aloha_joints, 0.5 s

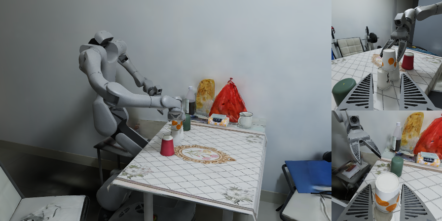R joints -26 -42 -78 -85 36 -5 61, 437 89 142, -23 78 -58, 96 28 0, 80. L joints 157 56 -20 -121 -38 -21 -19, 335 197 147, 71 -64 -31, -67 -74 0, 74. Camera 1008 -1664 878, -33 88 -34, 94 35 0
[2.743, 0.983, -0.355, -2.108, -0.655, -0.369, -0.334, 0.62, -0.456, -0.727, -1.368, -1.490, 0.627, -0.096, 1.057, 0.67]

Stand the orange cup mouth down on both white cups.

[2.743, 0.983, -0.355, -2.108, -0.655, -0.369, -0.334, 0.63, -0.404, -0.819, -1.331, -1.552, 0.673, -0.129, 1.127, 0.68]
